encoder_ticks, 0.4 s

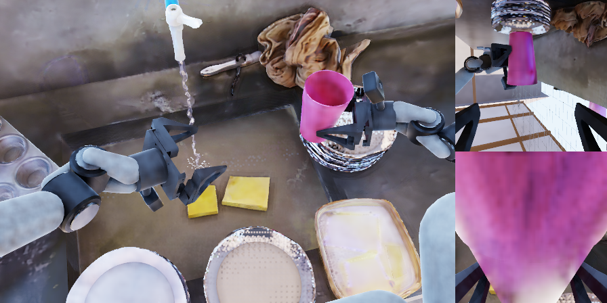R joints -36 73 -65 -87 63 -38 -57, 424 -222 249, 32 93 -20, 95 -32 -1, 69. L joints -81 57 -106 -110 -116 23 17, 362 25 325, 31 -89 -34, 94 33 0, 89. Camera 22 70 906, 49 -12 -86, -24 -97 0
1635,2883,1314,1054,2762,1617,1404,69,1124,2698,843,802,730,2307,2242,89

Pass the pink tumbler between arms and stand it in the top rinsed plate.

1647,2895,1327,1079,2794,1608,1407,61,1099,2682,815,813,750,2318,2243,90
